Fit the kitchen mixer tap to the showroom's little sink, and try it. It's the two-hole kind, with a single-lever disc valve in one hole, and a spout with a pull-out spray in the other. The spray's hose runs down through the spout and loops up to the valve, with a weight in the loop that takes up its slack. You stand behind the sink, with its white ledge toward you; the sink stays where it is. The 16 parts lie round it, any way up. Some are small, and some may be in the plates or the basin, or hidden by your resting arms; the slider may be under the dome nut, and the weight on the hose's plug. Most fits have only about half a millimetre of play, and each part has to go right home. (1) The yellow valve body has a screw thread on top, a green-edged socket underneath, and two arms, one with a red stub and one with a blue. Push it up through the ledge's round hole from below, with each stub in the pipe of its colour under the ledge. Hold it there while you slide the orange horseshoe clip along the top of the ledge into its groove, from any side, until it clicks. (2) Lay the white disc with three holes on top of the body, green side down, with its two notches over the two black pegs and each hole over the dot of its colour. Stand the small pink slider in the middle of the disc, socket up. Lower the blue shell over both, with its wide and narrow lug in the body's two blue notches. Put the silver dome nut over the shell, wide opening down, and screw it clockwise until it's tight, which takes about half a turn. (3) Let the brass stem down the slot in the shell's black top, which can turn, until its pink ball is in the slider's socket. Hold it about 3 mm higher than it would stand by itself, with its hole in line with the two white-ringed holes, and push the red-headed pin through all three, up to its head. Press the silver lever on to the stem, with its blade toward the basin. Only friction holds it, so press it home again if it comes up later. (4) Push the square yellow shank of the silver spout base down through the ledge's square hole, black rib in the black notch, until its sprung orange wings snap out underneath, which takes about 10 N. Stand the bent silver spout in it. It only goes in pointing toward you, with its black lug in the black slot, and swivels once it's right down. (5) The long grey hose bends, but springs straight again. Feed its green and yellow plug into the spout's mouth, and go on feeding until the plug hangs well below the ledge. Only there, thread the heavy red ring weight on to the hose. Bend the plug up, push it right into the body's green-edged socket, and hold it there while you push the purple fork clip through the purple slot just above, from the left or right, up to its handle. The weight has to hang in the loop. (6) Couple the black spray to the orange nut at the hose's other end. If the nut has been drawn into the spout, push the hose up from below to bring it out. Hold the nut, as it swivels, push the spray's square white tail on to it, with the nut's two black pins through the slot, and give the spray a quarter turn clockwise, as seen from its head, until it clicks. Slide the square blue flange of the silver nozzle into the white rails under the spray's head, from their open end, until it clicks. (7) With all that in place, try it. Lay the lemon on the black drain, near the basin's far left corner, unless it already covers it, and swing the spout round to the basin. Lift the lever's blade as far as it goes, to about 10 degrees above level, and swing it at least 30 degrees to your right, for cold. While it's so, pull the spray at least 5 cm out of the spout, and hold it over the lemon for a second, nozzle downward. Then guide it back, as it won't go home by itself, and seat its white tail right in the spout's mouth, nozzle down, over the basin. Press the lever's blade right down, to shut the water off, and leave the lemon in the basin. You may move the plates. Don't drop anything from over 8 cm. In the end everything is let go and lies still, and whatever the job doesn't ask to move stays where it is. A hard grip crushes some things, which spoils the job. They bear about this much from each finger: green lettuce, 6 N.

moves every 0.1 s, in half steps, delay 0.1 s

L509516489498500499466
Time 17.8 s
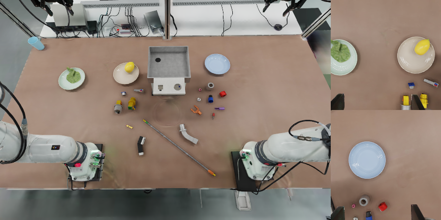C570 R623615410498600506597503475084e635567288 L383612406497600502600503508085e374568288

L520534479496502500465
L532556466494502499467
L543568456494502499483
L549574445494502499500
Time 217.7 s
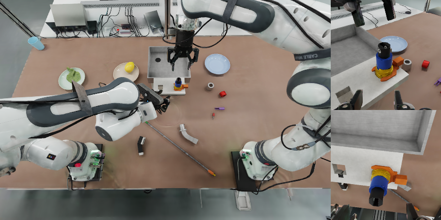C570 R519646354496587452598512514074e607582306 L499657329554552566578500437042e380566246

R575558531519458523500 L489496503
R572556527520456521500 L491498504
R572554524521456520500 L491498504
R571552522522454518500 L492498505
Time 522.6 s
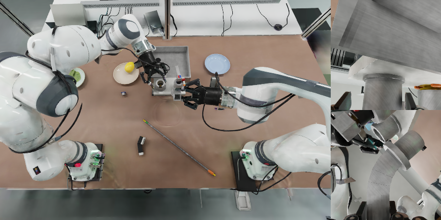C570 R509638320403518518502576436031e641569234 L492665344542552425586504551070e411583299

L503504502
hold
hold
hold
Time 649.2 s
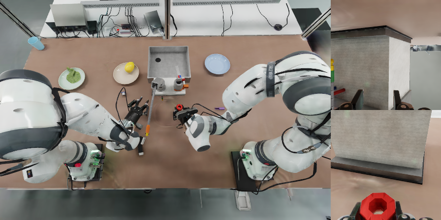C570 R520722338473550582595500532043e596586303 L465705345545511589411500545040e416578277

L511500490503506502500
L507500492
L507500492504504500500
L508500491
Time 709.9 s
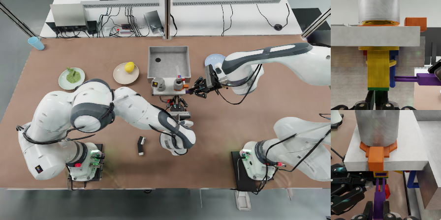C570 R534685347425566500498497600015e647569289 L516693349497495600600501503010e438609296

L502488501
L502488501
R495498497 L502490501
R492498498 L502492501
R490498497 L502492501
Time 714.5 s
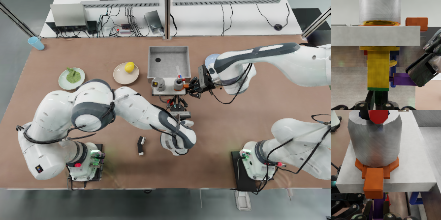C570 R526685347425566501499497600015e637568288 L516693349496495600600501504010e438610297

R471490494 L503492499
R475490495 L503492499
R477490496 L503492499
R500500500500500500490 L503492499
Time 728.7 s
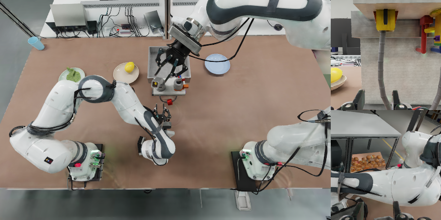C570 R493623329441551437419469551040e634577308 L490706337496499600600501504036e426629322

R503496502502496504500 L497494498
R503496502502496504500 L498494499
R503496502502496504500 L499494497
R503496502502496504500 L498496499
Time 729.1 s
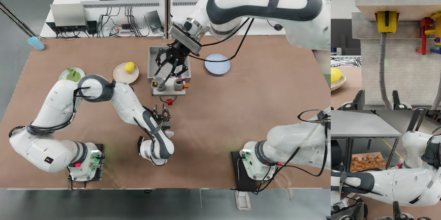C570 R493623329441551437419469550040e634577308 L490705337497499600600501503036e426629322

R503496502502496504500
R502496501
R503496499
R502496497
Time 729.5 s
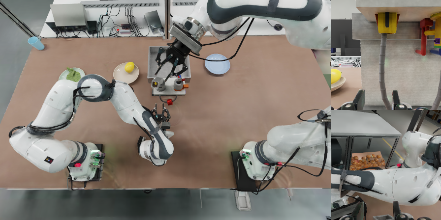C570 R493623330441551438419468549040e634577309 L489705337498498600600501502036e425629323

R502496497
R502498497
R502498497
R502498497
R502498497 L502502513
R502498497 L502502524
R502496497 L502506543
R502496497 L502510555
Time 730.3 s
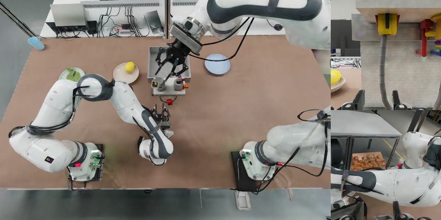C570 R493623330441551437419467549040e634578309 L489704338497498600600501503036e424629323

R501498498 L505512557e474496520
L508512554e479496515
L508510545
L510512534
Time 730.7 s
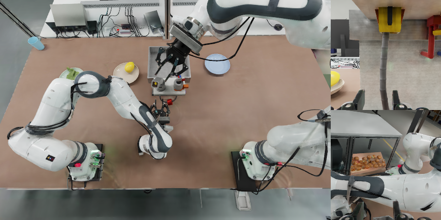C570 R493623329441551437419467549040e634578309 L488705345497498600600500503036e420629326

L511512528
L513510524
L514508523
L515506525
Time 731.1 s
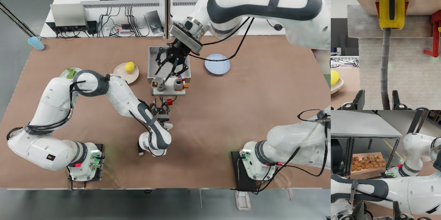C570 R493623329441551437419467549040e634578309 L488706348497499600600500503036e418629328

L516506528e496496502
L515504525e496498502
L514506523
L511510516
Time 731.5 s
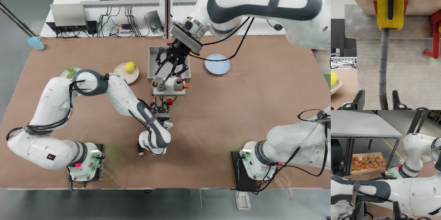C570 R493623329442551437419467549040e634578309 L488705350497498600600501503036e417629329

L512510512
L513510510
L514510508
L514510508
L514512508
L513512510
L513510510
L513510510
L513510510
L513510510
L513510510
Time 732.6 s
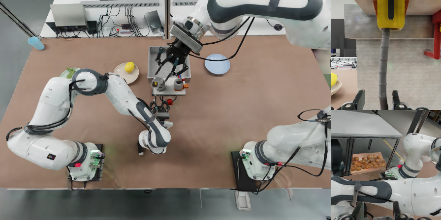C570 R493623329441551437419467549040e634578309 L488705351497498600600501503036e417629329

L511508509
L509506508
L507502504
L507500500
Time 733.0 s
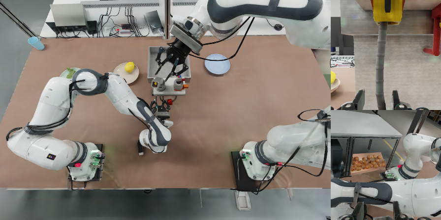C570 R493623329441551437419467549040e634578309 L489707352497499600600501503036e417629329

L507498497
L507498497
L507498497
L507498497
L507498497
L507498497
L505498499
L503498499
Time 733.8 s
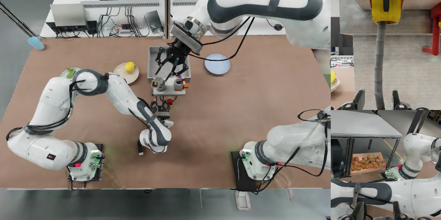C570 R493623329441551437419467549040e634578309 L490707352498499600600501502036e417629329

hold
hold
hold
L499498502500500500464
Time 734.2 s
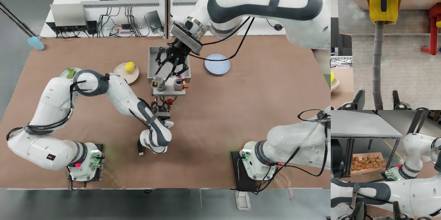C570 R493623329442551437419467549040e634578309 L490707352498499600600501502036e418629328

L499496502500500500464
L499496502500500500466
L499498502500500500481
L499498502500500500491
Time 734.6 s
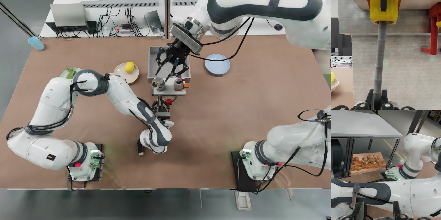C570 R493623329442551437419467549040e634578309 L490707352498499600600501502009e418629328

L500498500500500500491
L500498500500500500492
L500498500
L500498500
L500498500
L500498500
L500498500
L500498500
L498498499
L498498499
L498498499
L498498499
L498498499
L498498499
L498498499
L498498499
L497498501
L497498501
L497498501
L497498501
L497498501
L497498501
L497498501
L497498501
L497498501
L497498501
L497498501
L500498500
L500498500
hold
L500492500
L500488500
L500482500
L501476498
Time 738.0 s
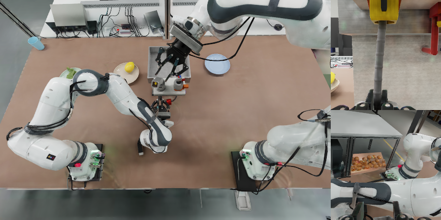C570 R493623329442551437419467549040e634578309 L490707352497499600600501503009e418629328

L501472498
L502476497
L502474497
L501474498
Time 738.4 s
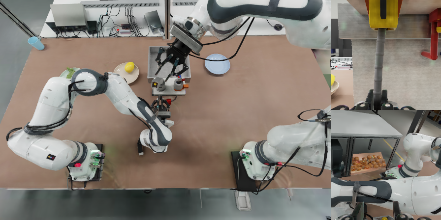C570 R493623329442551437419467549040e634578309 L490705352497498600600501503009e418627328

L499470497
L499474497
L498472499
L498472499
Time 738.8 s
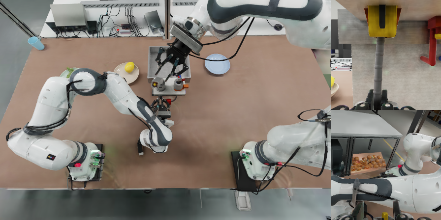C570 R493623329442551437419467549040e634578309 L490702352498498600600500502009e417626328

L497470501
L497474501
L499472502
L499472502
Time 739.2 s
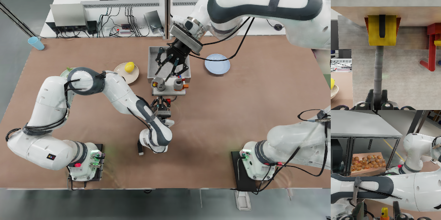C570 R493623329442551437419467549040e634578309 L491700352498498600600500502009e417624328

L499468502
L499472502
L499472502
L499470502
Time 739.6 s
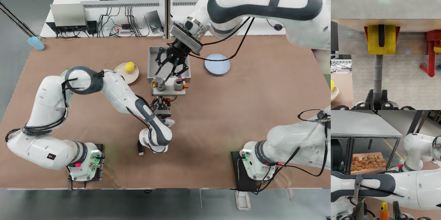C570 R493623329442551437419467549040e634578309 L491698352498498600600500503009e416623328

L499468502
L499472502
L499470502
L499470502
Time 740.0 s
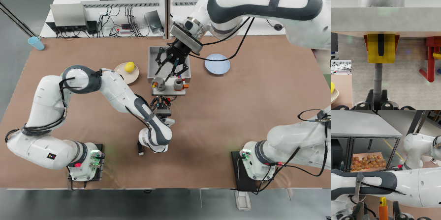C570 R493623329442551437419467549040e634578309 L491696352498498600600501502009e415621328

L499468502
L499470502
L499468502
L499468502
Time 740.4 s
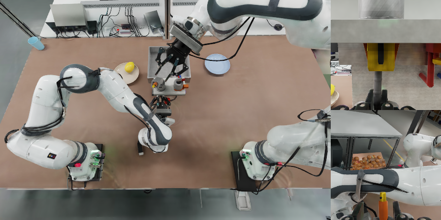C570 R493623329442551437419467549040e634578309 L491693352498498600600501502009e414620328

L499466502
L499470502
L501468503
L501466503
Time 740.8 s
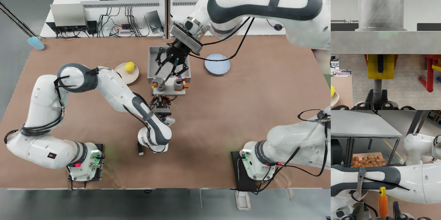C570 R493623329442551437419467549040e634578309 L491691352498498600600501502009e414619328

L501470503
L500474504
L498478503
L498482503
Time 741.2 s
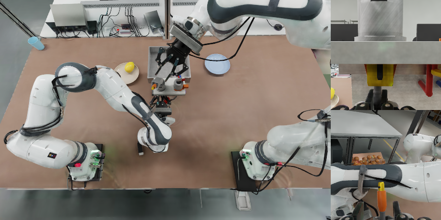C570 R493623329442551437419467549040e634578309 L491689352498498600600501502009e413618327

L498484503
L498484503
L498484503
L498484503
L498484503
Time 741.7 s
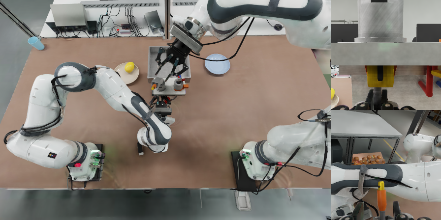C570 R493623329442551437419467549040e634578309 L491689352498498600600501502009e413617327

L498486503
L499492502
L499496502
hold
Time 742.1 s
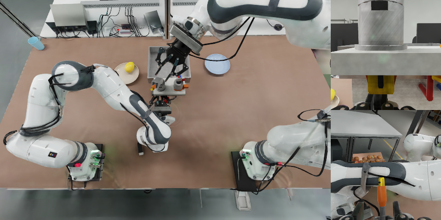C570 R493623329442551437419467549040e634578309 L491687352498499600600501502009e411617328

hold
R498504496500502507500
R495508492500506512500
R491516483500512523500
R488518477499516532500
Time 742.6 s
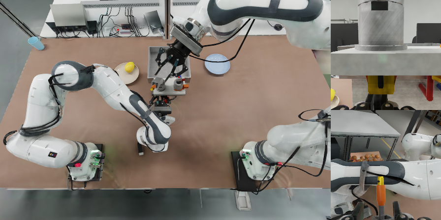C570 R492624329439550439421464550040e636577308 L491687352498499600600501502009e411616328

R493518480500514528500
R496518479501516526500
R495510481501518526500
R492502481500518528500
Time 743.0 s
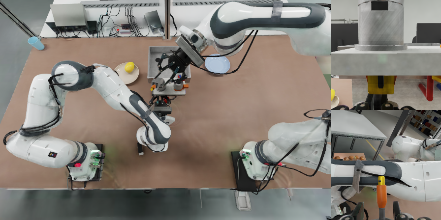C570 R491628327428543446431454555040e641576306 L491687352498499600600501502009e411616328

R492498481500516528500
R490492482499516529500
R492484486497510524500
R494482487494508522500
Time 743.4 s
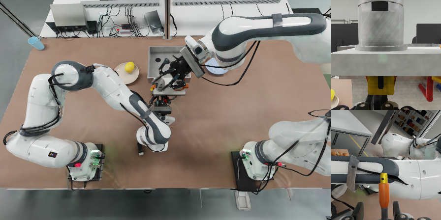C570 R490631325419538455441445559040e646576305 L491687352498499600600501502009e411617328

R495478490495506520500
R495478492495506520500
R495478492494506517500
R495478492493504515500
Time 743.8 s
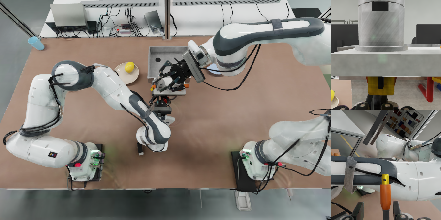C570 R489631324415533459447441561040e649578307 L491687352498499600600501502009e411617328

R497478493495502513500
R497478493495500513500e519524527
R496478495494500510500e515522525
R496478495494500510500
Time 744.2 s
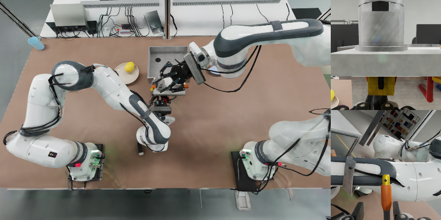C570 R489631323414531460450440562040e650579309 L491687352498499600600501502009e411617328

R494478494495500509500
R494480494495498509500
R494480494495498509500
R494482494496498507500
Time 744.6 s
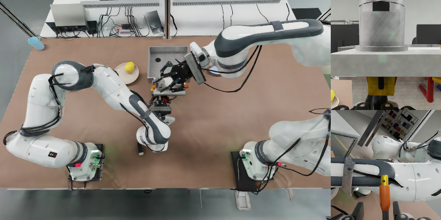C570 R489631323413530460451440563040e651580310 L491687352498499600600501502009e411617328

R494482494496498507500
R494482494496498507500
R494482494496498507500
R494482494496498507500
R494484494496498507500
R495486497496498507500
R495490497
R496494500
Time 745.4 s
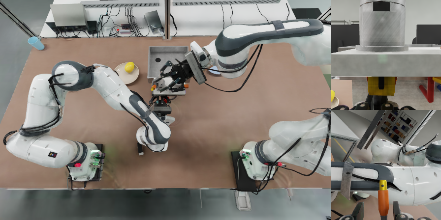C570 R489629323413528459451439563040e652581311 L491687352498498600600501502009e411617328

R496498500
R496500500
R496502500
R496502500
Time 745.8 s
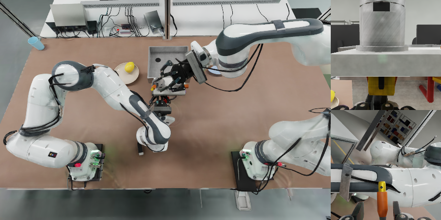C570 R489628323413527459452439563040e652582312 L491687352498498600600501502009e411617328

R496502500
R496502502
R498500503
R498498503
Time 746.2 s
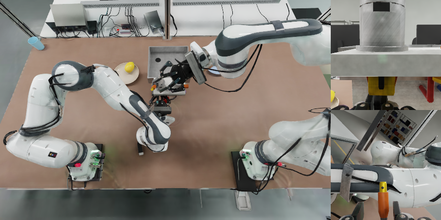C570 R489629322413527459452439563040e652582312 L491687352498498600600501502009e411617328

R498496503
R498496503
R488498500500504500500
R479500497501504503500
R472502492501504503500
R471504490502504504500
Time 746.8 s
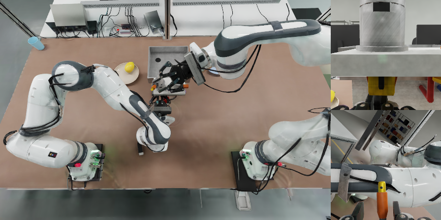C570 R488629322412526460453439564040e651582313 L491687352498498600600501502009e411617328

R474500493e490524532
R478498498500504504500e494528534
R481494500
R484494500501502505500
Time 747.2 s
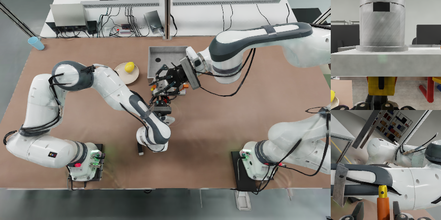C570 R484631320411526462455438564040e649584315 L491687352498498600600501502009e411617328

R489494503
R489494503e501526529
R490494501e500526528
R492494502
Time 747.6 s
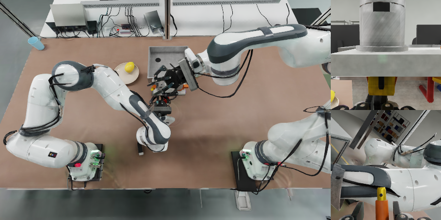C570 R482631320410525464457437565040e648586319 L491687352498498600600501502009e411617328

R496496502
R499496502
R501496503
R501496503
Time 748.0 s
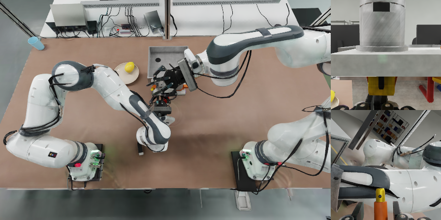C570 R481631319410523464457437565040e648589321 L491687352498498600600501502009e411617328

hold
hold
hold
hold
hold
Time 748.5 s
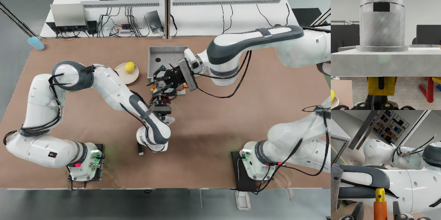C570 R481631319410524463457436564040e648589321 L491687352498498600600501502009e411617328

hold
hold
hold
hold
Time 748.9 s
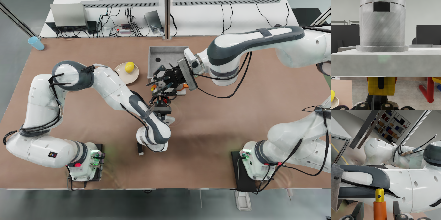C570 R481631319410525463456437564040e648589321 L491687352498498600600501502009e411617328

R499498502499500502460
R499498502499500502460
R499498502499500502461
R500498500500500500476
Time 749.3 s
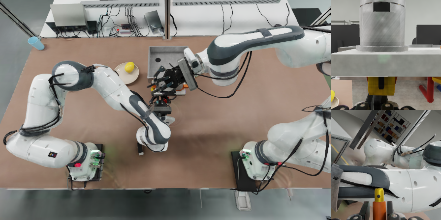C570 R481630320410524463457437565019e648589321 L491687352498498600600501502009e411617328

R500500500500500500485
R500500500500500500485
R500500500500500500485
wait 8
R500500500500496496490
R501502498499492490490
R502504497496482479490
R502506497497474470490
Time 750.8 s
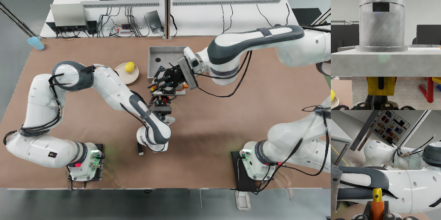C570 R481630320411524462456438565015e649590322 L491687352498498600600501502009e411617328

R502508497498470461490
R499508497501470456490
R495510497504470454490
R494508499506470455490
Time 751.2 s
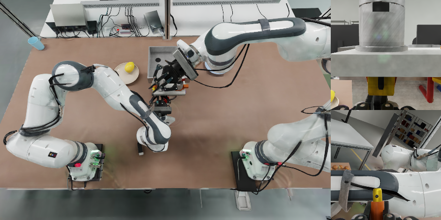C570 R483630319423533445437450559015e643584317 L491687352498498600600501502009e411617328

R496506500504470458490
R499502502501470459490
R502498504499470460490
R504496505498470461490
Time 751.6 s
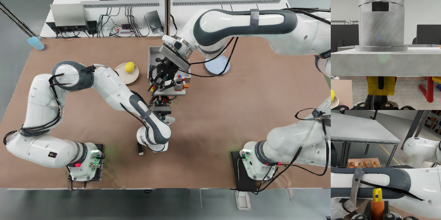C570 R483632318442547434419466548015e630583315 L491687352498498600600501502009e411617328

R504494505496468465490
R503492502493468465490
R501490503488468465490
R498490503486468466490
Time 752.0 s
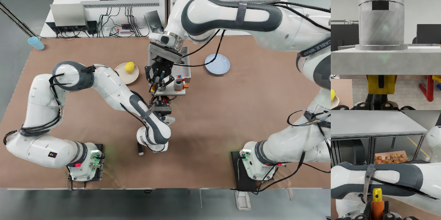C570 R484633318463558427407485534015e618588317 L491687352498499600600501502009e411617328

R495488504486472473490
R492488505486476480490
R494488506489482487490
R499488506492488490490
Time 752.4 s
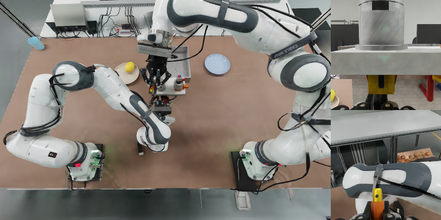C570 R484633317483558420402501522015e604599321 L491687352498499600600501502009e411617328

R500486507496492495490
R505486508498492496490
R506488506498494499490
R505488503
